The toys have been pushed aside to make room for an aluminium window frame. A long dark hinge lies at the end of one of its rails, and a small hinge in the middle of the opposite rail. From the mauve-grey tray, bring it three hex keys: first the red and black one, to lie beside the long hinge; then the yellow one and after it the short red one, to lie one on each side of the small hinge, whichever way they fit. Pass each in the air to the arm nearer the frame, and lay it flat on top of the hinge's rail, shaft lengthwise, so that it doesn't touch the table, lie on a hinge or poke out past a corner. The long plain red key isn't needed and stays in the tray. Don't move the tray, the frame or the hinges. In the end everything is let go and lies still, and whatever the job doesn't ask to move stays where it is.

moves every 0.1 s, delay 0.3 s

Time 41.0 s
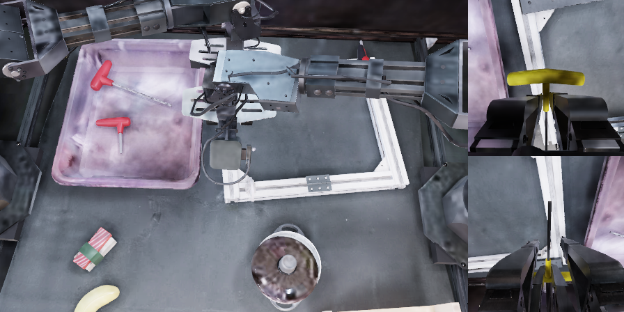C566 R499669343501598521400500504017 L500668354499600494400499507007

R499496500
R499496500
R500497500
R500497500
R499497501
hold
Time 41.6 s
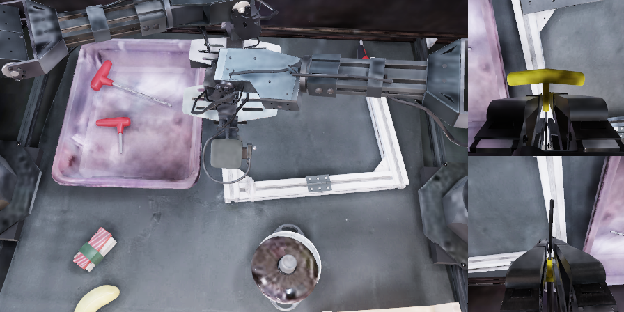C566 R500669343501598520400500505001 L500667354499600494400499507007

hold
hold
L499502501
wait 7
R500499500501500500514
R500500500501500500513
R499499500500500500510
R500504498
R500506498
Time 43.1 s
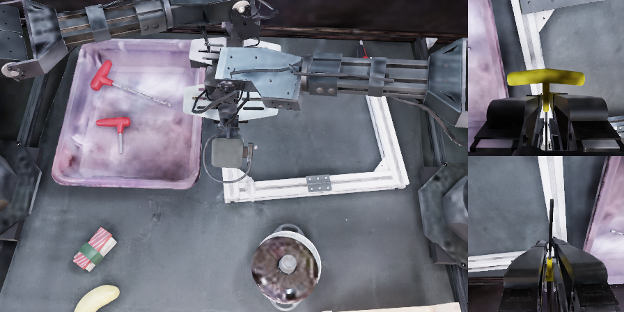C566 R500668343501598521400500504007 L500667354499600494400500507007

R501506499
R500505498
R501504499
R501502499
hold
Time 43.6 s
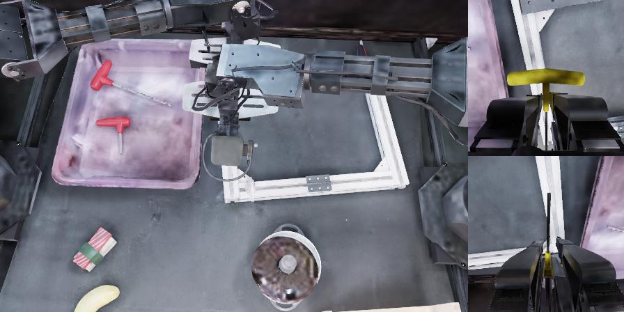C566 R499667344500598521400499504012 L500668354499600494400500507007

hold
hold
hold
hold
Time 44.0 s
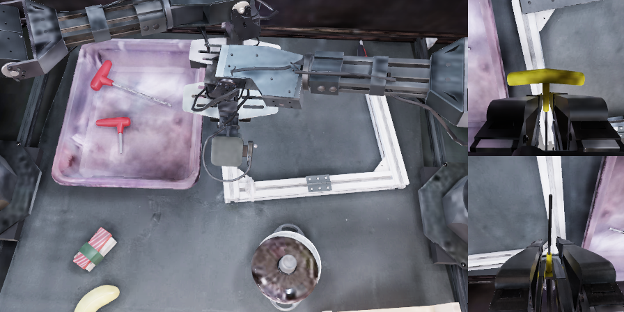C566 R500667343501598521400500504012 L500668354499600494400500507007

hold
hold
R500499500500500500487
R500499500500500500487
R500500500500500500495
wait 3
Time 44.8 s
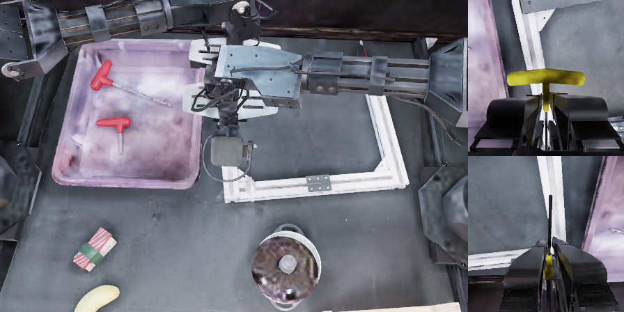C566 R500668343501598521400500504002 L500668354499600494400500507007

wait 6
L501500500500500500520
L501499500500500500520
L500500500500500500516
hold
hold
hold
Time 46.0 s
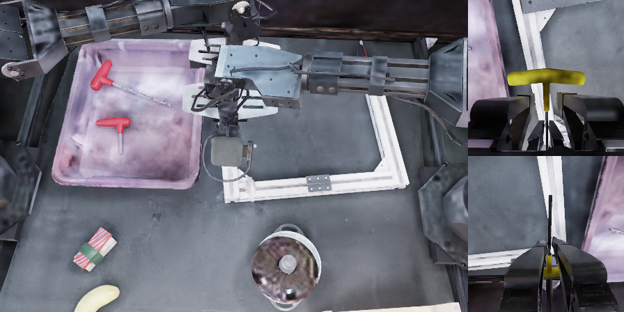C566 R500668343501598521400500504002 L499668354499600494400499507025

hold
L500485503
L501470508
L489470511
L478477516
R508501499 L466486515
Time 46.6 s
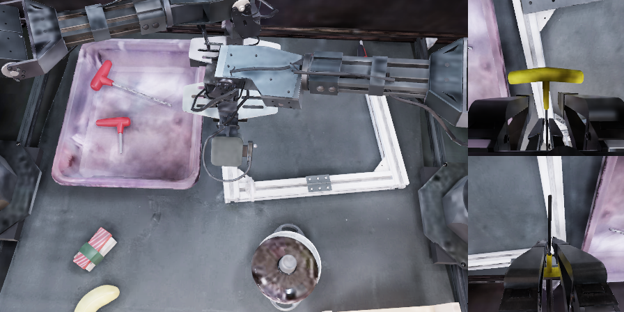C566 R500668343501598521400500504002 L500665354499600494400499507026

R515500499500501500498 L459493511500498499500
R526499497500505500498 L457500504501497499500
R535499496500509500498 L458505497502497499500
R539500493500514500498 L458509493502497500500
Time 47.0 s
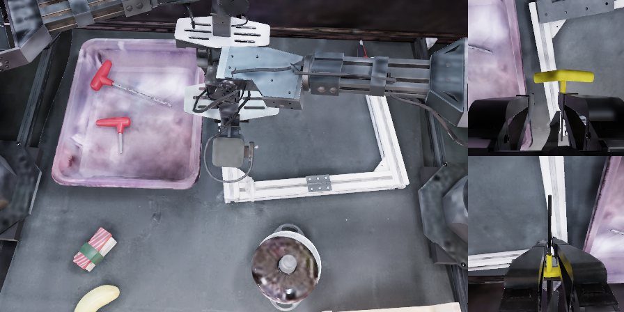C566 R501668343501598521400501504002 L493659358498600493400499507026

R540501491500518500498 L458510491502497500500
R538502490500521500498 L458512491502496500500
R535503489500521500498 L458512491501496500500
R533503488500522500498 L458513491501496501500
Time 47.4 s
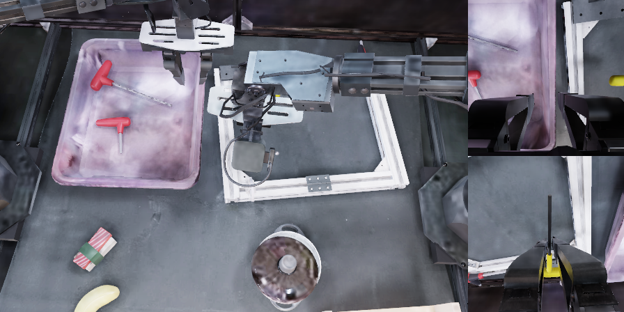C566 R512668341504598520401500517002 L479661357500600495400500504026

R532504486500522499498 L458513491501496501500
R531504485500522499498 L457514491502495501500
R531504484500521499498 L458514491502495501500
R531504484499521499498 L458516491501495501500
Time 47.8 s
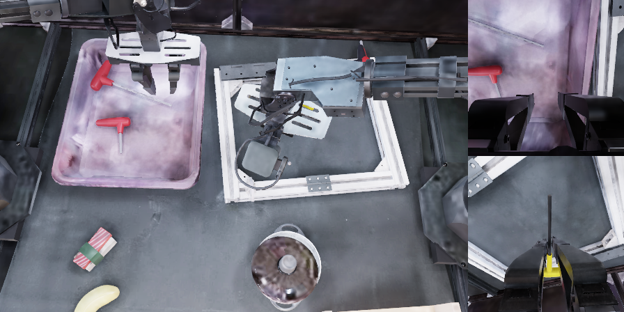C566 R524669338508598519410499543002 L465664354500600497400500501026

R532505484499522499498 L459518491501496501500
R532505484499522499498 L463525492501496501500
R532506484499522499498 L467531492500497502500
R532506484499522499498 L475533494500497502500
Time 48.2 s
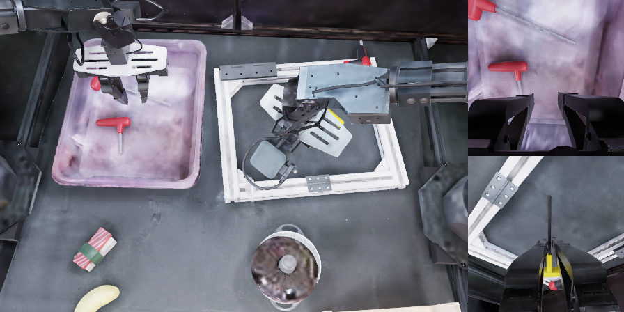C566 R535669333513598516426499567002 L452668351501600500400501497026

R532506485499522499498 L481533495
R532506485499522499498 L488523497
R533506486499522499498 L492514498
R533509486499523498498 L494510499498499502500
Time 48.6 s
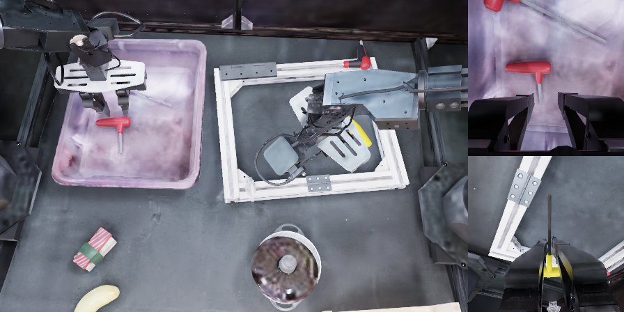C566 R545670328516598512447499585002 L443676349501600501400501495026

R531512488499522498498 L494509499498499503500
R522511492499515498498 L494509499498499503500
R516514494499510499498 L494508498498499503500
R513518495499508498498 L495506499
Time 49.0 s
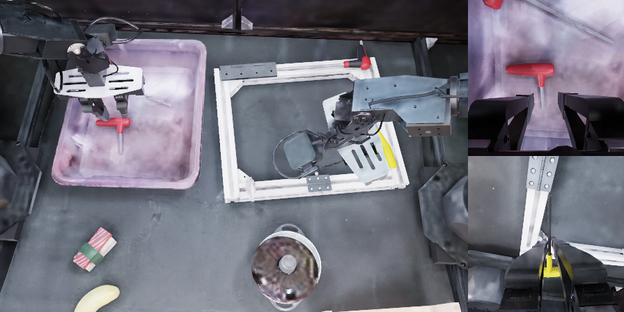C566 R556671323518598507472499596002 L442679349502600502400503494026

R511519495499508498498 L497504499
R510518495499507498498 L498502499
R508515496499506498498
R507514498499504498498
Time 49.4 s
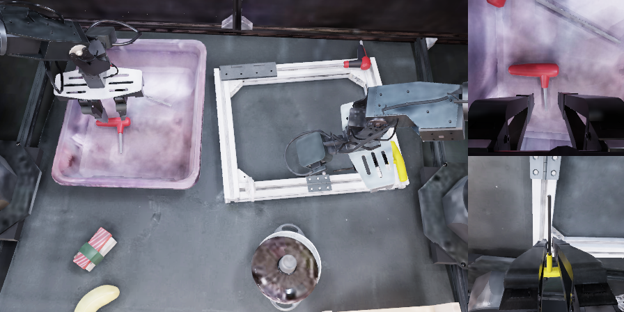C566 R561675320518598504485499599002 L441680349500600501400500494026

R506514498499502497498
R505514499500501497498
R505514499500502497498
R504513499
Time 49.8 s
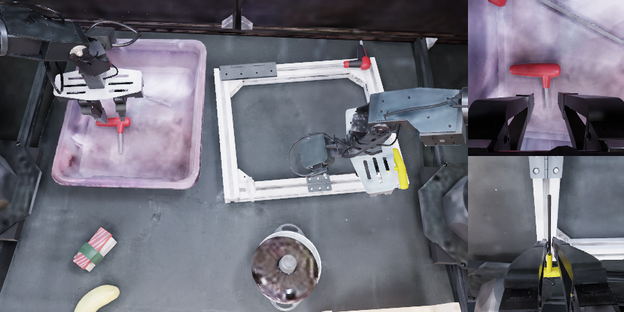C566 R562679319518598503490499599002 L440681349500600501400500493026

R504510499
R504508499
R503506499
R503505499
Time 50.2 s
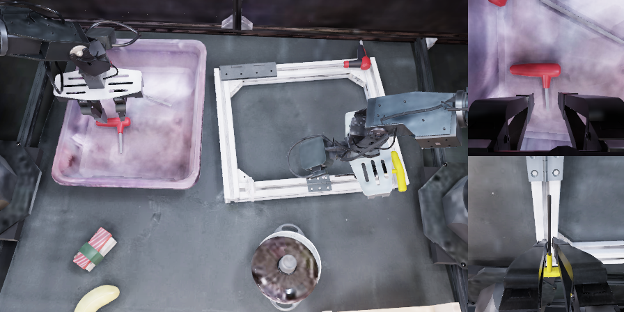C566 R563681320518598503491499600002 L440681349500600500400500493026

R504505499
R504506499
R503504499
R501502500
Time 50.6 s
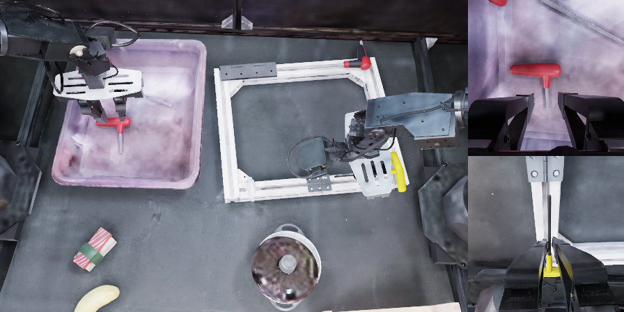C566 R563682319519598503491499600002 L440681349500600500400500493026

hold
hold
hold
hold
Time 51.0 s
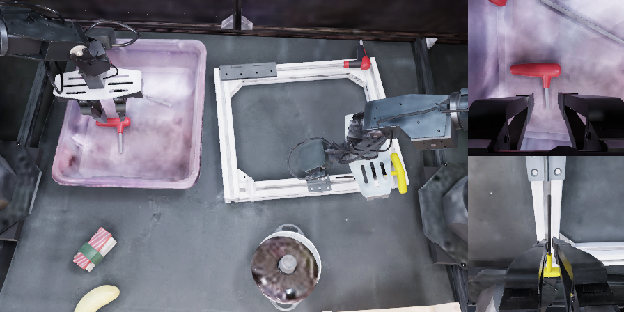C566 R564683319520598502492500600002 L440681349500600500400500493026

R501503500500499500498 L501510499
R503507500 L501518497
R503507501 L502519497
R501505501 L502516498
R500504500 L502515498
R500503500 L502513497
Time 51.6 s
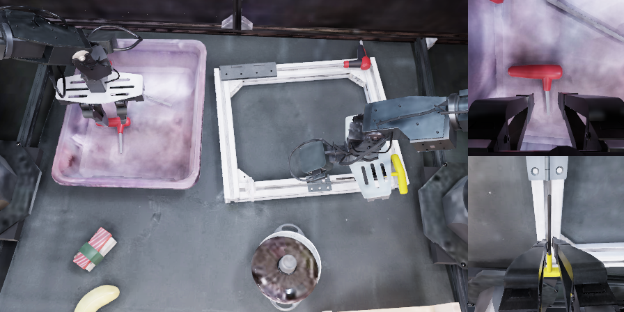C566 R564684319521598502492500600003 L440684349500600500400500493026

R500502501 L502511497
L502507497
L502506498
L501507498
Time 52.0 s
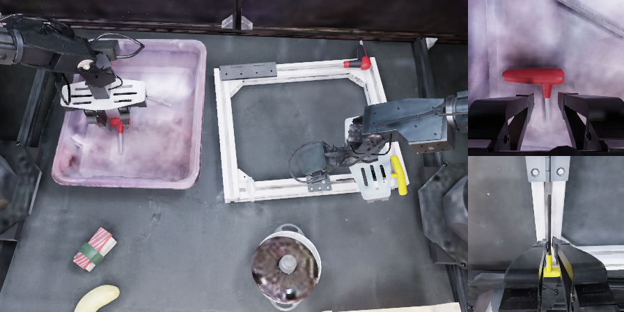C566 R564686319521598502491500600003 L440689349500600500400500493026

L501508498
L501508498
L501505498
L501502498
